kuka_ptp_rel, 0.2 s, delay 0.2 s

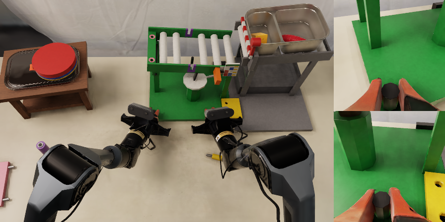R joints 21 129 -49 9 -53 0, 475 -163 33, 91 18 -38, 19 -98 -1, 18. L joints -31 132 -62 -17 -42 7, 477 30 35, 86 -33 -39, -36 -93 0, 18. Camera -2 -8 849, 51 -1 -86, -2 -100 0

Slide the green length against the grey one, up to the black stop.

R: PTP_REL {A1 -0.27, A2 0.10, A3 -0.06, A4 -0.10, A5 -0.06, A6 0.11}
R: GRIP(43.6)
L: PTP_REL {A1 -0.15, A2 0.17, A3 -0.16, A4 0.25, A5 -0.29, A6 -0.28}
L: GRIP(43.7)
